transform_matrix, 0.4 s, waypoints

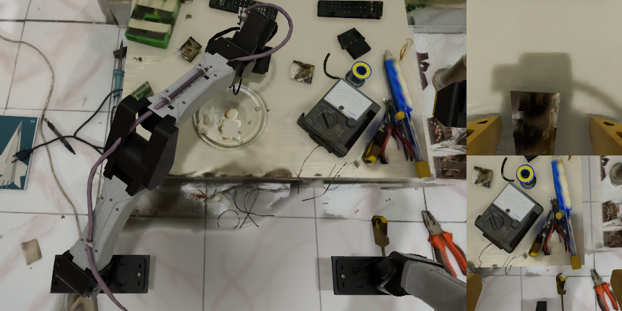R 278 -350 299, 45 3 -89, 0 -100 -3, 94. L 541 -18 15, 60 -11 -79, -20 -98 -1, 63. Camera 83 16 743, 25 0 -97, 1 -100 0
right matrix: 0.894 0.000 0.448 0.278 -0.014 -0.999 0.028 -0.350 0.448 -0.032 -0.893 0.299; gripper: 0.094
left matrix: 0.775 -0.195 0.600 0.541 -0.158 -0.981 -0.115 -0.018 0.611 -0.006 -0.791 0.015; gripper: 0.063

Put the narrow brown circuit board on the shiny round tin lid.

right matrix: 0.894 0.000 0.449 0.278 -0.014 -0.999 0.028 -0.350 0.448 -0.032 -0.893 0.299
left matrix: 0.779 -0.178 0.601 0.545 -0.141 -0.984 -0.109 -0.013 0.610 0.000 -0.792 0.015; gripper: 0.062
